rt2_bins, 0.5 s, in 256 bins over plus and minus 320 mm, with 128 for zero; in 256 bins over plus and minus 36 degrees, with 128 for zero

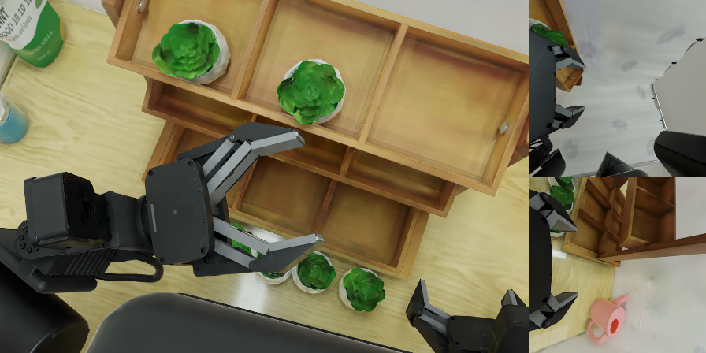R 256 -224 146, 79 14 -59, 15 -99 -3, 107. L 252 9 474, 40 -87 28, -91 -42 -1, 74. Camera 154 16 906, 22 6 -97, 26 -97 0

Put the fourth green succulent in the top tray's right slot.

0 128 128 128 128 128 128 0 137 136 72 178 168 165 76
